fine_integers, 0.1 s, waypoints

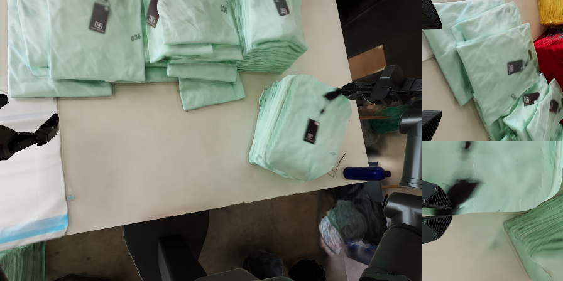R 583 -570 229, 38 12 -92, 87 -37 31, 9. L 479 445 149, 76 -32 -56, -37 -93 2, 105. Camera 299 201 758, 14 -34 -93, -5 -94 34
58296,-56982,22891,24373,16854,5950,936,47896,44495,14947,25718,-4796,13497,10520

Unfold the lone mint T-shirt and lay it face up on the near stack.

58916,-56262,22533,24084,17273,5899,0,47896,44496,14947,25718,-4796,13497,10520
